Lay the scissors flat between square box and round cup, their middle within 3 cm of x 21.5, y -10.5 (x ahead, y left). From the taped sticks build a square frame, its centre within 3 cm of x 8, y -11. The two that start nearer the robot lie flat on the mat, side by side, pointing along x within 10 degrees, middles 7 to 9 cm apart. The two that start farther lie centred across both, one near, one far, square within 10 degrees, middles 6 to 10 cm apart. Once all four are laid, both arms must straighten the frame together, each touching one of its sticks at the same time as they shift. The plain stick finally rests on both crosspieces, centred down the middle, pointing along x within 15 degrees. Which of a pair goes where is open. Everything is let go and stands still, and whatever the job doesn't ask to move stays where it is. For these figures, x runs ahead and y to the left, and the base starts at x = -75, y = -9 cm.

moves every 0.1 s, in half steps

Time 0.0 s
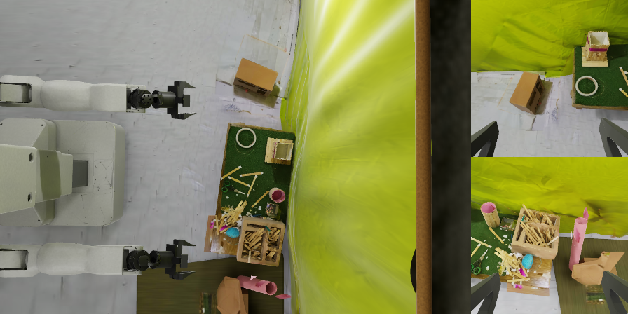C591 R466887154580559490498486401089e315860165 L466892298578562507497515401089e315860293 E500560

B505500503
R504498492 B510500501
R504498492 B515500500
R502500496 B519500500
B520500500
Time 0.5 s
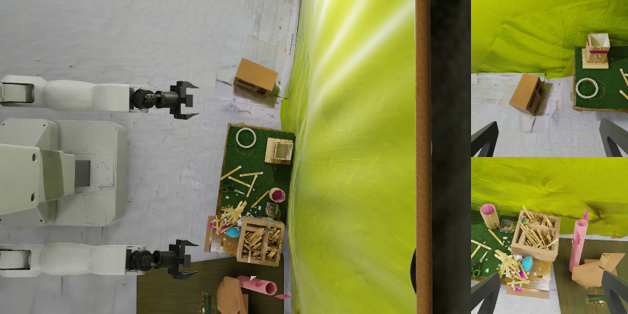C591 R469887154580559490498486401089e318860165 L469891298578562507497515401090e318860293 E500560

B520500500
B520500500
B520500500
B520500500
B520500500
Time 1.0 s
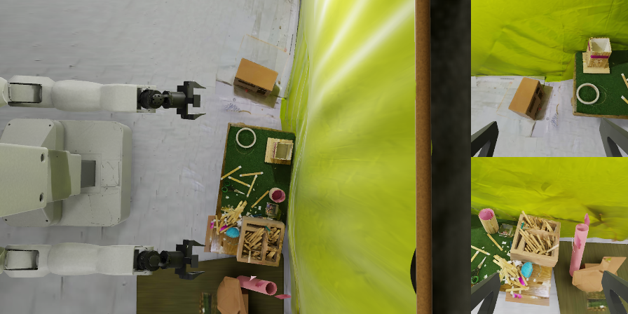C591 R476887154580559490498486401089e324860165 L476891298578562507497515401090e324860293 E500560

B520500500
B520500500
B520500500
B521500500
B521500500
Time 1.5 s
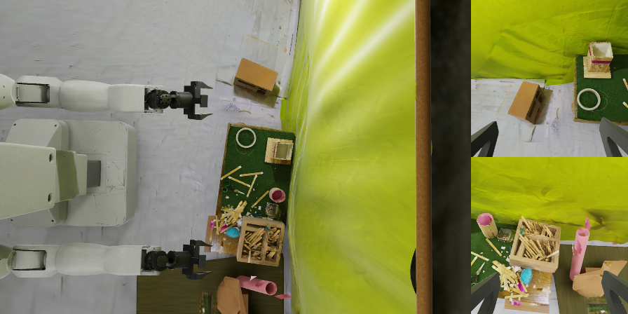C591 R482887154580559490498486401089e330860165 L482891298578562507497515401090e331860293 E500560

B521500500
B520500500
B520500500
B520500500
B520500500
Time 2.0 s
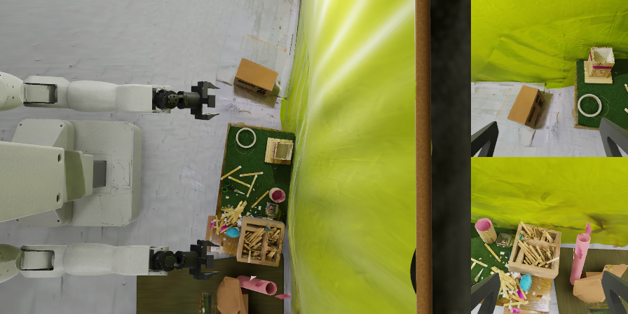C591 R488887154580559490498486401089e337860165 L488891297578562507497515401090e337860293 E500560

B520500500
B520500500
B520500500
B520500500
B520500500
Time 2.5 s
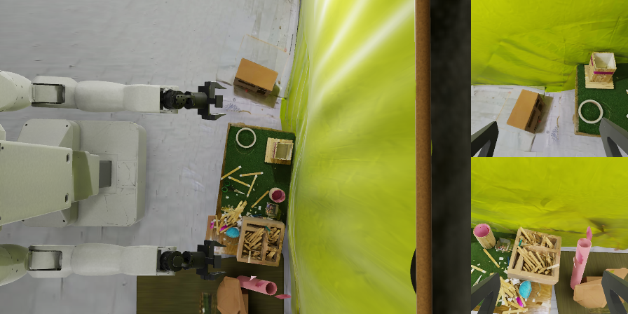C591 R495887154580559490498486401089e343860165 L494891297578562507497515401090e343860293 E500560

B521500500
B521500500
B521500500
B520500500
B520500500
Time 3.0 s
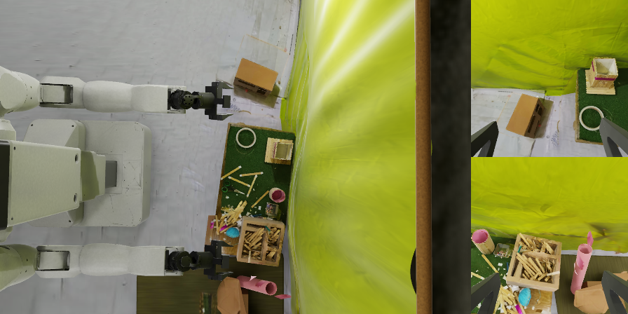C591 R501887154580559490498486401089e349860164 L501891297578562507497515401090e350860292 E500560

B520500500
B520500500
B520500500
B520500500
B520500500
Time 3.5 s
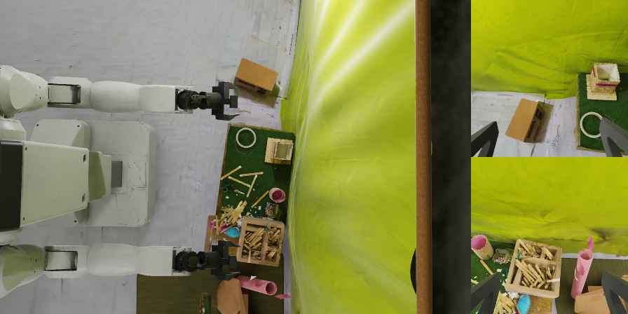C591 R507887153580559490498486401089e356860164 L507891297578562507497515401090e356860292 E500560

B520500500
B521500500
B521500500
B521500500
B520500500
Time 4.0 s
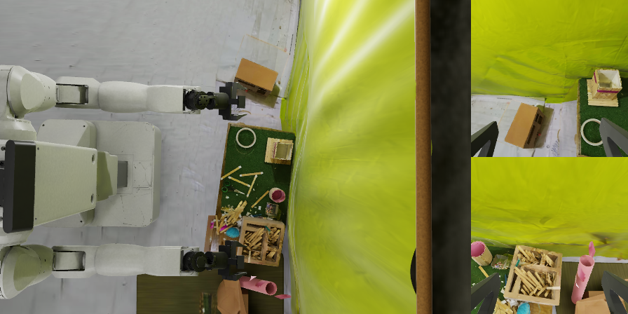C591 R514887153580559490498486401089e362860164 L513891297578562507497515401090e362860292 E500560

B520500500
B520500500
B520500500
B520500500
B520500500
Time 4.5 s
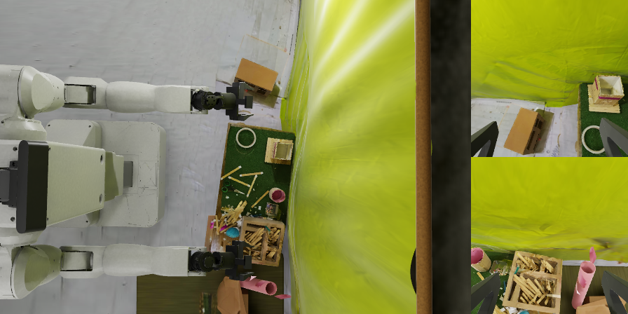C591 R520887153580559490498486401089e368860164 L520891297578562507497515401090e368860292 E500560

B520500500
B520500500
B520500500
B520500500
B521500500
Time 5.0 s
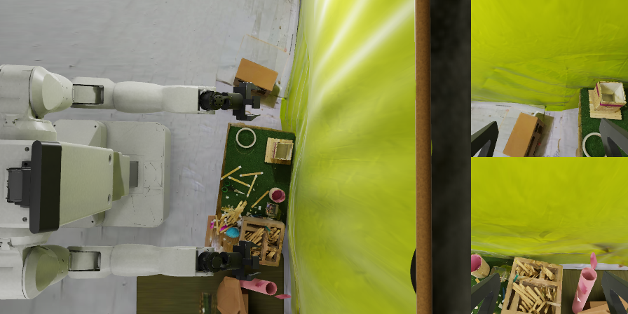C591 R526887153580559490498486401089e375860164 L526891297578562507497515401090e375860292 E500560

B521500500
B521500500
B520500500
B520500500
B520500500
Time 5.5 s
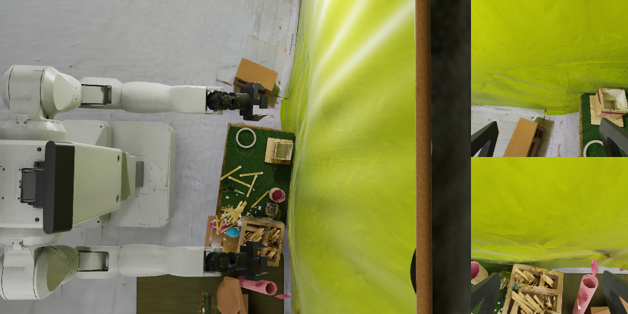C591 R532887153580559490498486401089e381860164 L532891297578562507497515401090e381860292 E500560

B520500500
B520500500
B520500500
B520500500
B515500500
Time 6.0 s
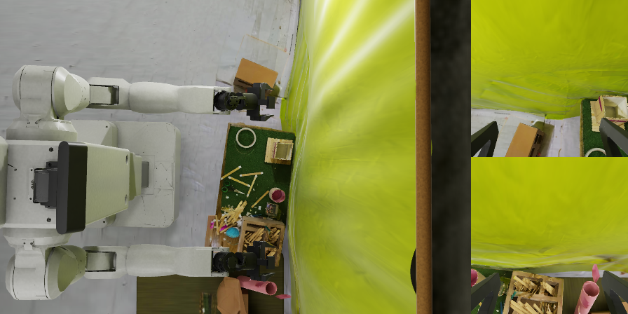C591 R539887153580559490498486401089e387861164 L538891297578562507497515401090e387861292 E500560

B511500500
B506500500
hold
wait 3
R500514500e500514500 L500514500e500514500
R500528500e500528500 L500528500e500528500
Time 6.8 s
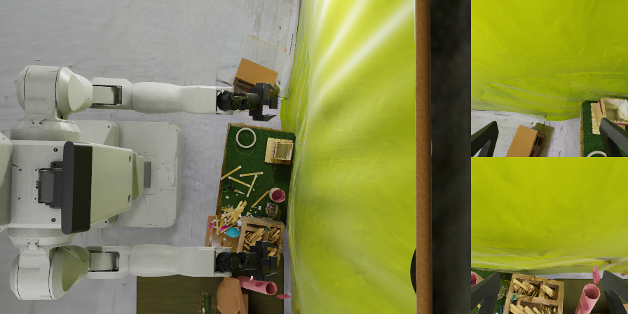C591 R540888153580559490498486401089e389862164 L540892296578562507497515401090e389862292 E500560

R500540500e500540500 L500542500e500540500
R500546500e500546500 L500546500e500546500
R500546500e500546500 L500546500e500546500
R500546500e500546500 L500546500e500546500
R500546500e500546500 L500546500e500546500
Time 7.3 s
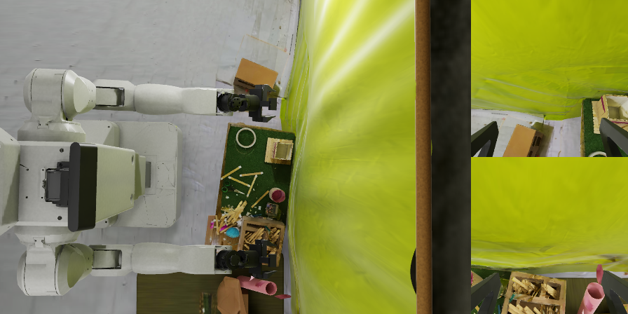C591 R540896153580559490498486401089e389870164 L540901296578562507497515401090e389870292 E500560

R500546500e500546500 L500548500e500546500
R500546500e500546500 L500546500e500546500
R500546500e500546500 L500546500e500546500
R500546498e500546500 L500546500e500546500
R500546500e500546500 L500546500e500546500
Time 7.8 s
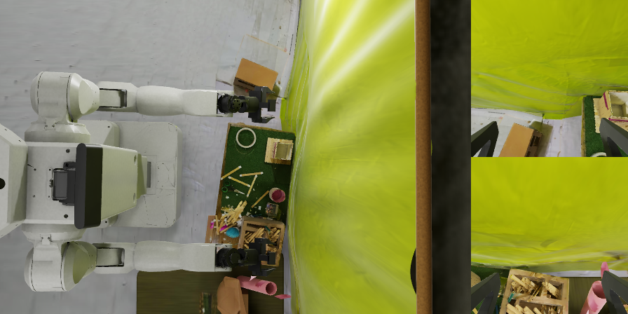C591 R540905153580559490498486401089e389878164 L540909297578562507497515401090e389878292 E500560

R500546500e500546500 L500546500e500546500
R500546500e500546500 L500546500e500546500
R500546500e500546500 L500546500e500546500
R500546502e500546500 L500546500e500546500
R500548500e500546500 L500546500e500546500
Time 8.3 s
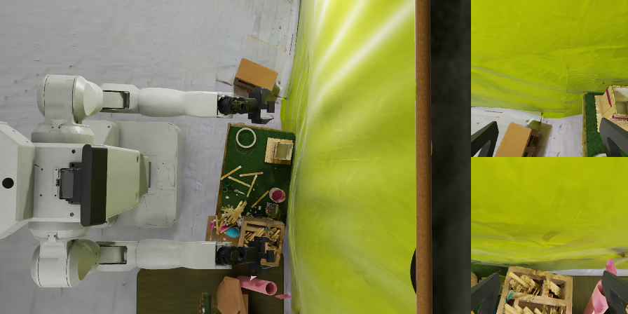C591 R540914153580559490498486401089e389887164 L540918297578562507497515401090e389887292 E500560

R500546498e500546500 L500546500e500546500
R500546500e500546500 L500548500e500546500
R500548500e500546500 L500546500e500546500
R500546500e500546500 L500546500e500546500
R500546500e500546500 L500546500e500546500
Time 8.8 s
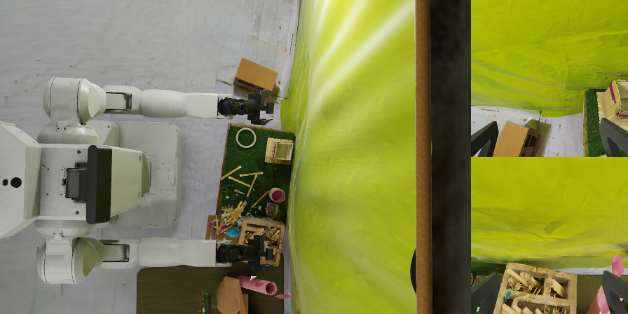C591 R540923153580559490498486401089e389896164 L540927297578562507497515401090e389896292 E500560

R500546500e500546500 L500546500e500546500
R500546500e500546500 L500546500e500546500
R500546500e500546500 L500546500e500546500
R500546500e500546500 L500546500e500546500
R500546500e500546500 L500546500e500546500
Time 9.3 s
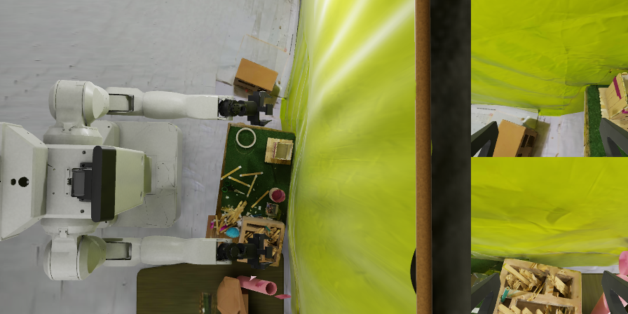C591 R540931153580559490498486401089e389904164 L540936297578562507497515401090e389904292 E500560

R500534500e500534500 L500534500e500534500
R500522500e500522500 L500522500e500522500
R500514500e500514500 L500512500e500514500
R500510500e500512500 L500508500e500512500
R500510500e500514500 L500508500e500514500
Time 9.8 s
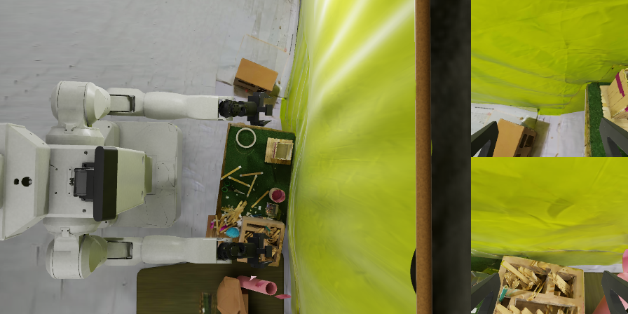C591 R540935153580559490498486401089e389907164 L540939297578562507497515401089e389907292 E500560

R500510500e500516498 L500508500e500516500
R500512500e500516498 L502510500e500516500
R500510500e500512500 L500508500e500512500
R500508500e500512500 L500508500e500512500
R500508500e500514500 L500510500e500514500
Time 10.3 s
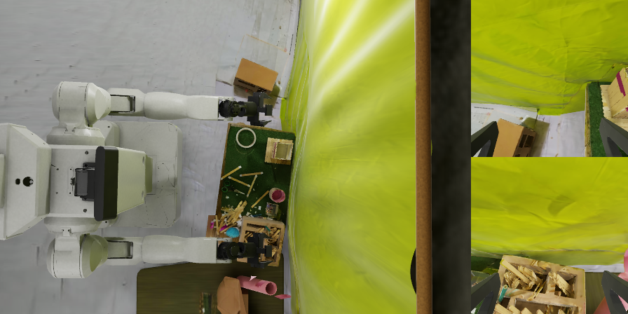C591 R540936153580559490498486401089e389909164 L540941297578562507497515401089e389909292 E500560

R500510500e500514500 L500510500e500514500
R500508500e500512500 L500508500e500512500
R500508500e500512500 L500508500e500512500
R500510500e500514498 L500508500e500514500
R500512500e500514500 L500510500e500514500
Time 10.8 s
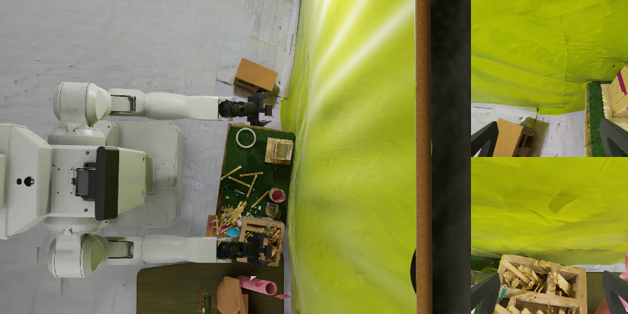C591 R540938153580559490498486401089e389911164 L540942297578562507497515401089e389911292 E500560

R500510500e500512500 L500508500e500510500
R500508500e500512500 L500508500e500512502
R500508500e500510498 L500506500e500510502
R500506500e500510500 L500506502e500510500
Re500504500 Le500504500
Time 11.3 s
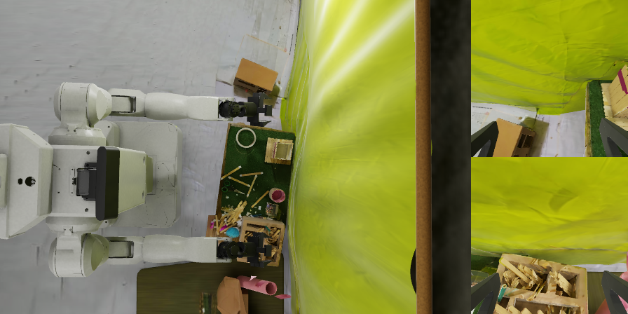C591 R540939153580559490498486401089e389912164 L540943297578562507497515401089e389912292 E500560

Re500504500 Le500504500
Re500502500 Le500502500
hold
hold
hold
hold
R500504500
R500504500
hold
R500504500
R500504498
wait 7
R500504500
hold
L498506492504504504500
L494510486508510506500
L490514476512518512500
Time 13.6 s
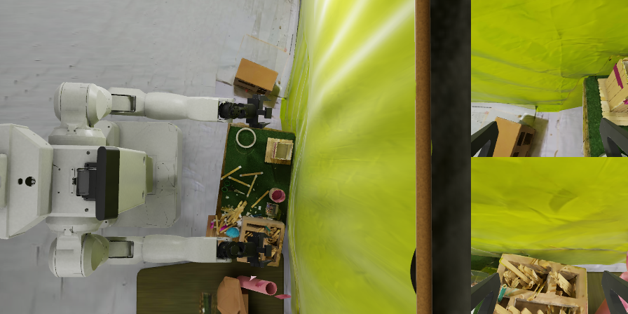C591 R540939153580559490498486401089e389912164 L539944294576565505492517402089e389911295 E500560

L484518478516522514500
L482520474522528518492
L479522468524534520492
L477524460526542522491
L477524464528546521495
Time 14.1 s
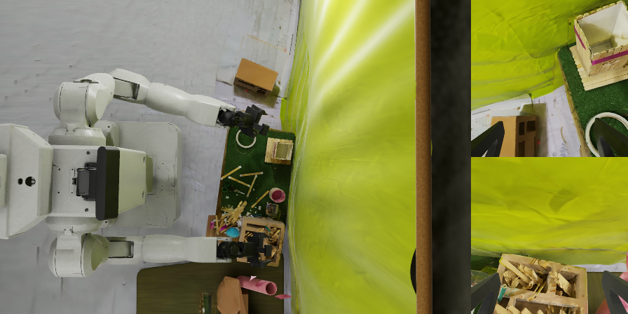C591 R540939153580559490498486401089e389912164 L532951282564577497460529413077e393907312 E500560

L477526464530550519492
L477526464530552519495
L475528464530556519493
L479528466528556517500
L485524468526554516492e575460555
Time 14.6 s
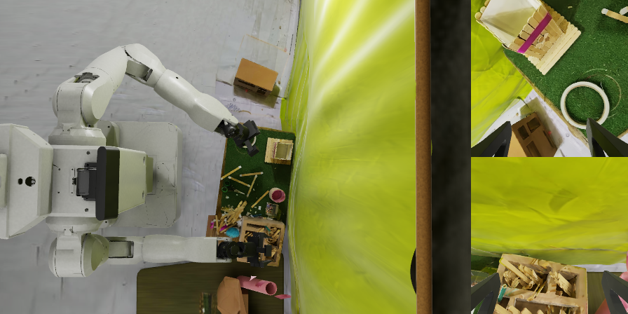C591 R540939153580559490498486401089e389912164 L522959268544589489420533450065e408898332 E500560

L489520466524554514495e573466533
L489520458522554510492
L483524450520556512495
L485524456520556510492
L489522456520556510500
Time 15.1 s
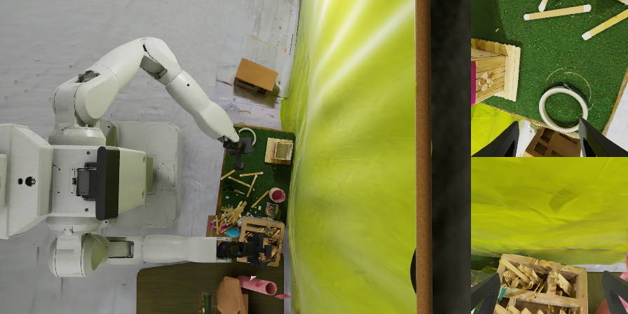C591 R540939153580559490498486401089e389912164 L514967255527596488404527501051e424890336 E500560

L491520456518554508493
L491522452518554508500e555494471
L485524444516556510493e551500461
L479530436516558512495
L475536436514558512492
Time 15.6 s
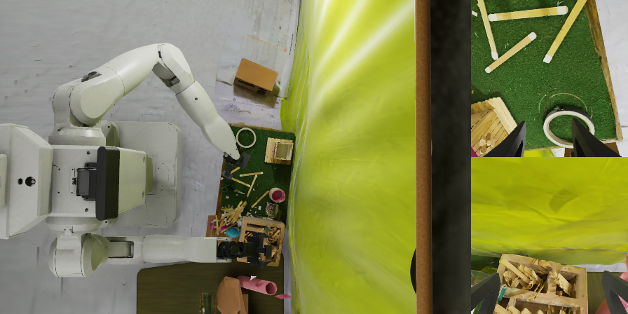C591 R540939153580559490498486401089e389912164 L507974244512599493415514551039e437888329 E500560

L479538440514558512495
L481548444510554512493
L485556444508554512500
L487564456506540510500
L489568468506528508500
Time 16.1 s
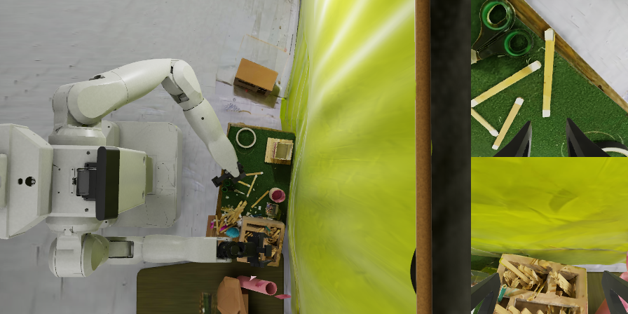C591 R540939153580559490498486401089e389912164 L502987232501600499444501582030e446889316 E500560

L498556482502514504500
L496548494
L500530500
L500522504
L500514500
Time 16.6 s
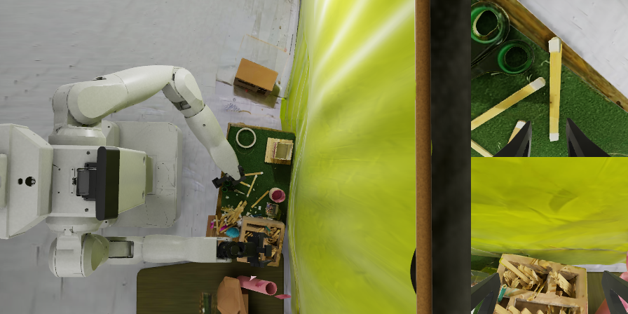C591 R540939153580559490498486401089e389912164 L502994231500600499446500584030e447891311 E500560

L498510500
L496506498
L496506498
L496506500
L496506500
L498506500
L498506502
L498506500
L498506500
L498506500
L498506500
L498506500
L498506500
L498506500
L498504500
L498504500
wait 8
L500508504
L500514506
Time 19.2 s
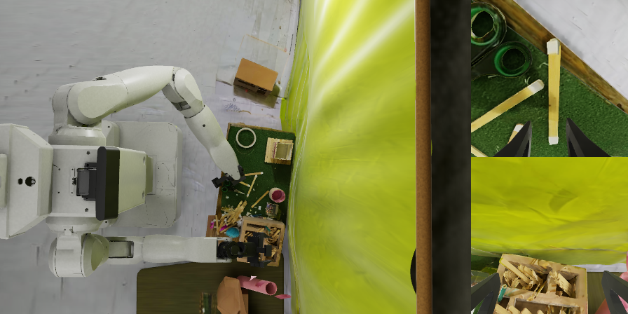C591 R540939153580559490498486401089e389912164 L502995231500600499447500585030e446891310 E500560

L500514506
L500514506
L500516502
L500516500
L498516500
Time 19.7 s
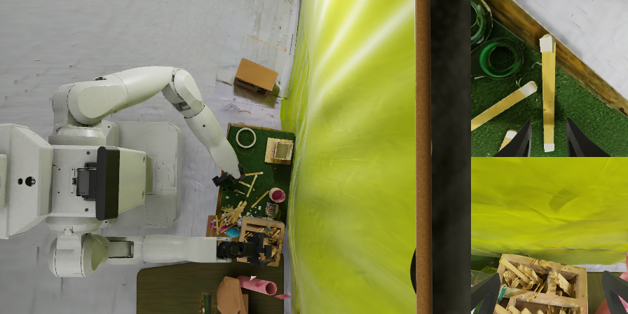C591 R540939153580559490498486401089e389912164 L502998232499600499447500585030e446891310 E500560

L498514498
L500514498
L500512498
L500514498
L500500500
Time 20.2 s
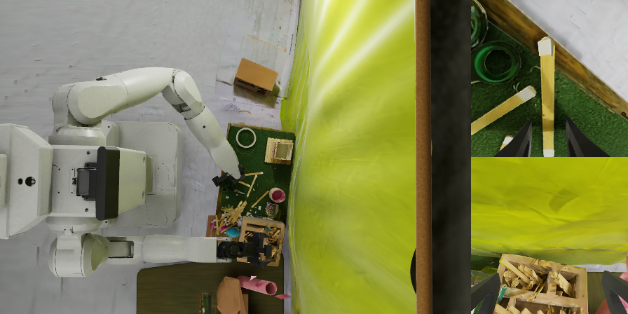C591 R540939153580559490498486401089e389912164 L502999232499600500447499585030e446892309 E500560

hold
hold
hold
L500506502
L500508500
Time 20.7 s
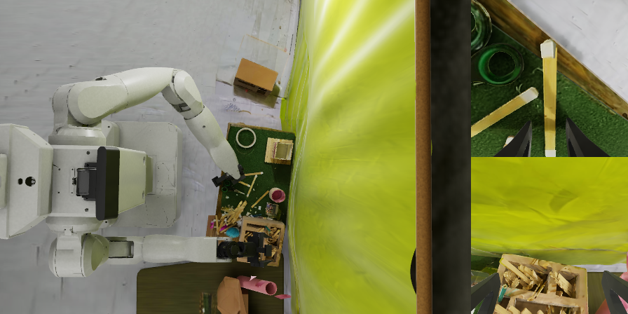C591 R540939153580559490498486401089e389912164 L502999231499600499447500585030e446892309 E500560

R500504500 L500506500500500502470
L500506500502500502470
L502506502502500500484
R498504502 L496510506
R498504500 L494508502
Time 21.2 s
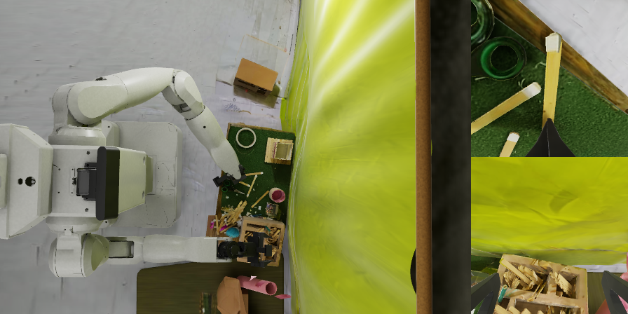C591 R541938153580559490498486401089e389912164 L503999232500600500447500585000e446891309 E500560

R500504500 L492508500
R498506500 L492498498
R498504500 L492488500
R498504500 L508476504500512502500
R498506500 L528468512500520500500
R498506500 L554472519500538500500
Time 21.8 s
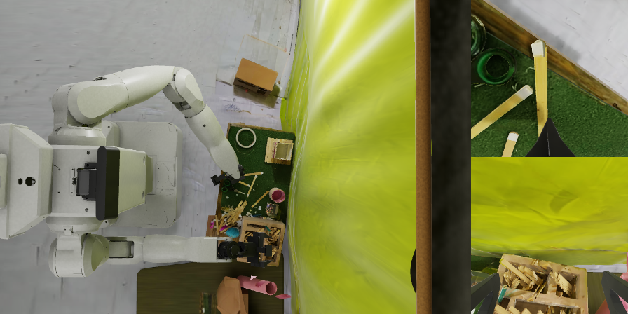C591 R541938153580559490498486401089e389912164 L502995232497600500458499591000e448890310 E500560

R498504500 L580474523500548498500
R498506500 L588484524500552496500
R498506500 L582492525500550496500
R498506500 L556500511500536498500
R498504500 L542504505502524500500
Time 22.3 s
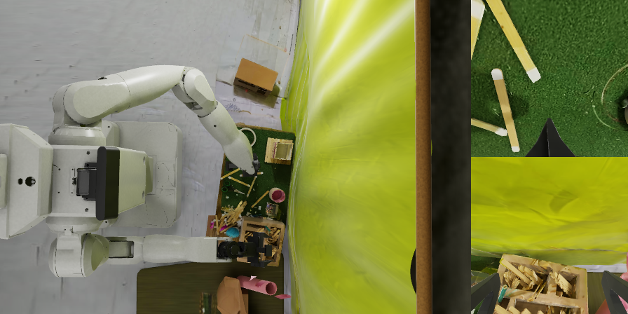C591 R541938153580559490498486401089e389912164 L520993239499600500495500600000e458882309 E500560

R498504500 L520512498500512500500
R500504500 L508518498
R500504500 L502512496
R498504500 L500508500
R498504500 L500504498
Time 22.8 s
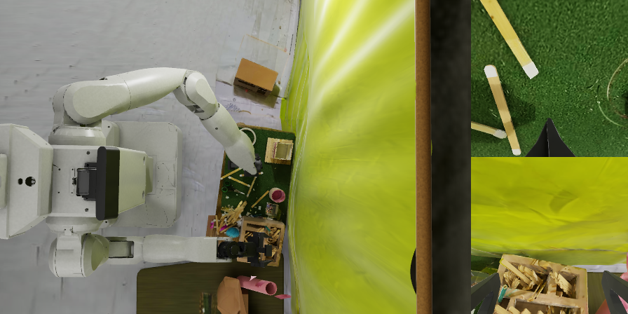C591 R541938153580559490498486401089e389912164 L521995239499600500498500600000e459882307 E500560

R498506500 Le494508494
R500504500
R500504500 L496504496
R498506500 L496504498
R498504500 L498504498
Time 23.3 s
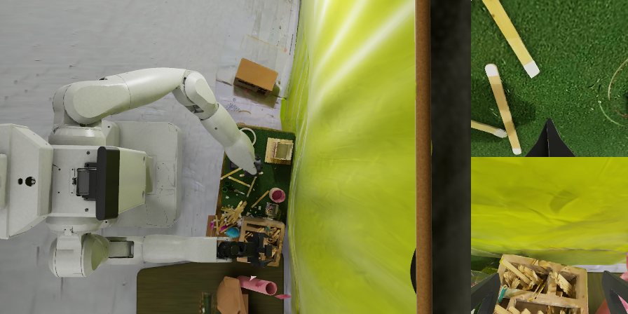C591 R541938153580559490498486401089e389912164 L521995238500600500498500600000e459883307 E500560

R498504500
R500504500
R500504500
R498506500
R498504500
R498504502
R498506500
R500504500
R500504500
R498504500
R498504502
R498506500
R500504500
R500504500
R498504500
R498504502
R498506500
R498506500 L498494500500500500514
R500504500 L496484498500498500505
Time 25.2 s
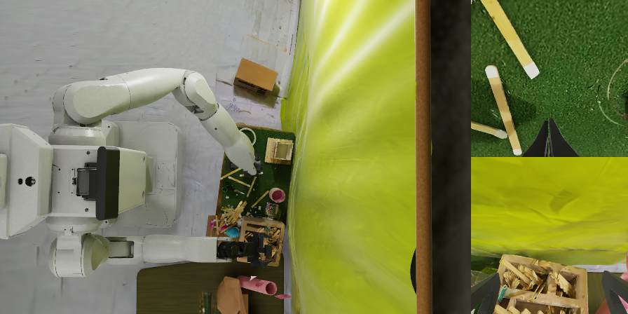C591 R541938153580559490498486401089e389912164 L520994238499600501499499600004e458883307 E500560

R500504500 L480484490500486500507
L466488487498474500500
R498504500 L446498481498464500513
L428508479500460502511
L424514477498460502514
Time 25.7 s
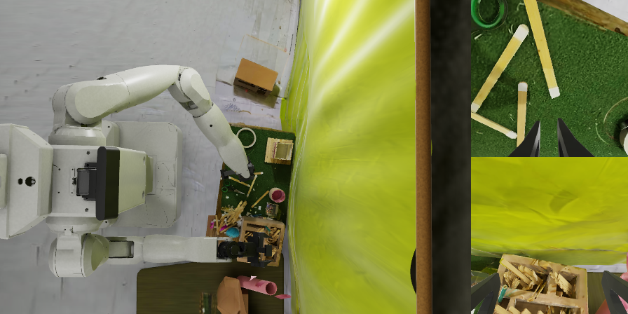C591 R541938153580559490498486401089e389912164 L511991233500600500472500596017e453886310 E500560

R500504500 L430514475498464500509
L448518485498472500509
L462524489498478500505
L480522494500488500500
L492516498
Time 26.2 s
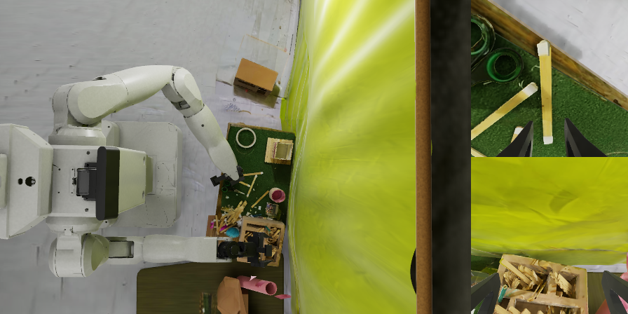C591 R541938153580559490498486401089e389912164 L501995231499600500455499589027e446891311 E500560

L500510500
L504504496
L504502496
L504502498
L504502498
L504502498
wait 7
L504506502
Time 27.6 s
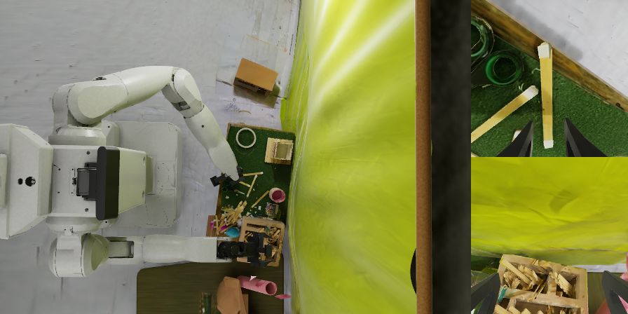C591 R541938153580559490498486401089e389912164 L501995231500600500454500589027e446891310 E500560

L508510504500498500500
L510512506
L510514504
L506516502500498502500
L502516500
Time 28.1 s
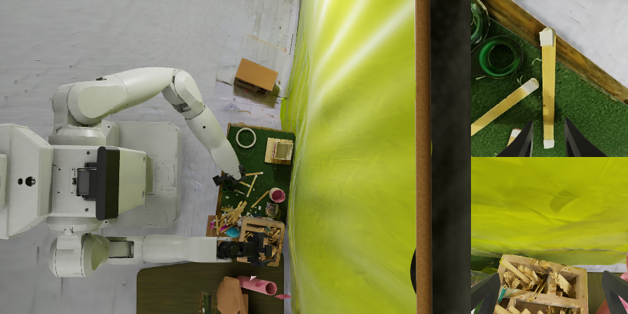C591 R541938153580559490498486401089e389912164 L504998232500600500453500588027e446891308 E500560

L498516500
L496516500
L496516500
L496516500
L496516500
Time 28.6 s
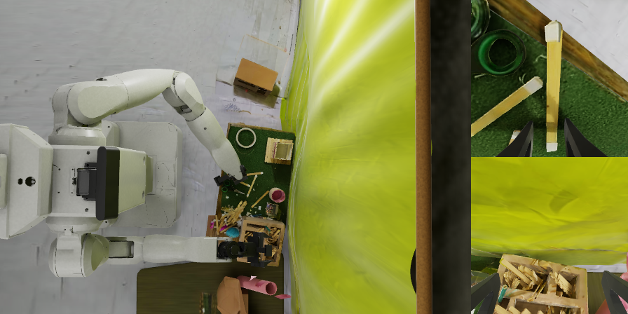C591 R541938153580559490498486401089e389912164 L505999231499600500452500588027e447892307 E500560

L500500500
hold
hold
L496504502
L496510502
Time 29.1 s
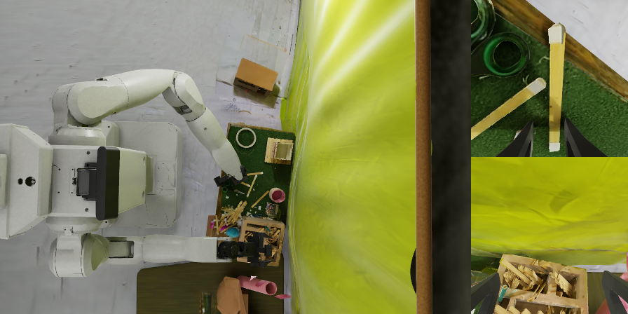C591 R541938153580559490498486401089e389912164 L505999231499600499452500588027e447892307 E500560

L498512502
L498510500
L498508504
L496508504
L496508504
L496508504
L496508502
L498508504
L498508504
L496508502
L498508504
L498506502
L498506502
L496508504
L498508504
L498508504
L498510502
L496510502502500500473
